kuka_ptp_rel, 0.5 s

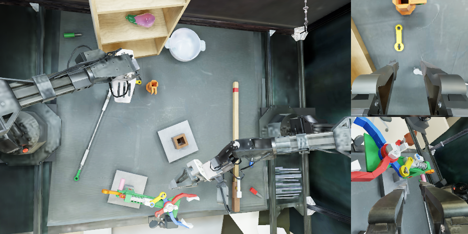R joints 9 7 33 -51 -29 -17, -165 27 160, -52 78 -35, 32 55 77, 18. L joints 27 2 26 1 59 -151, 156 160 87, 3 -3 -100, -100 5 -3, 34. Camera -4 200 850, 6 -26 -96, -1 -97 26

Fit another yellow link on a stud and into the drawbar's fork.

R: PTP_REL {A1 -0.08, A2 0.03, A3 0.00, A4 -0.26, A5 -0.09, A6 0.22}
R: GRIP(17.5)
L: PTP_REL {A1 0.05, A2 0.41, A3 -0.36, A4 -0.01, A5 -0.12, A6 0.05}
L: GRIP(35.0)
